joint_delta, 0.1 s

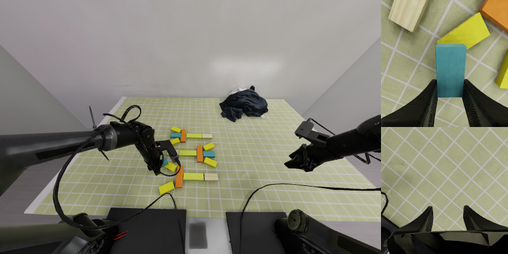R joints -34 72 -46 17 65 -81, 200 -368 117, 18 16 -97, 64 -77 -1, 45. L joints -27 89 -47 -3 52 33, 217 172 47, -1 1 -100, -87 -49 0, 28. Camera 16 28 504, 68 -1 -73, -1 -100 1

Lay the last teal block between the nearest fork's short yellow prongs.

R500500500500500500501 L462489517495491540472
